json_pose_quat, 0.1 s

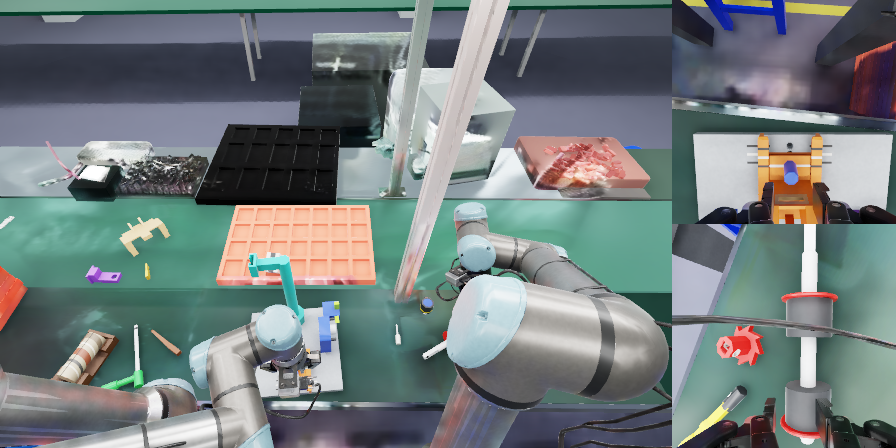R 460 -364 72, -39 -25 -89, 75 48 -46, 36. L 272 132 92, 14 2 -99, -15 99 0, 35. Camera -59 10 974, 68 4 -73, 5 -100 0
{"right": {"position": [0.460, -0.364, 0.072], "rotation": [0.111, -0.466, -0.852, 0.210], "gripper": 0.036}, "left": {"position": [0.272, 0.132, 0.092], "rotation": [0.071, -0.074, 0.995, 0.006], "gripper": 0.035}}

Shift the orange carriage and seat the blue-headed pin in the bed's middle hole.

{"right": {"position": [0.460, -0.364, 0.071], "rotation": [0.112, -0.466, -0.851, 0.212]}, "left": {"position": [0.272, 0.132, 0.086], "rotation": [0.068, -0.071, 0.995, 0.006]}}
